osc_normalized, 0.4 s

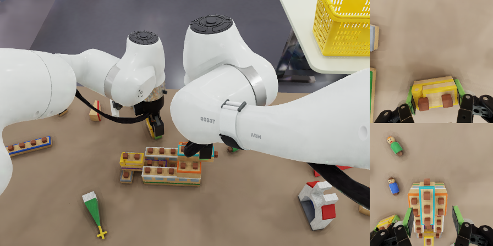R 442 -58 153, 0 -1 -100, -100 -4 0, 68. L 598 91 11, 0 0 -100, 91 41 0, 64. Camera 12 -32 778, 62 3 -78, 4 -100 0

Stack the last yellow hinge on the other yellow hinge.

[-0.096, -0.279, 0.017, 0.001, 0.002, 0.039, -0.57, -0.012, 0.000, 0.109, -0.001, 0.000, -0.040, 0.47]
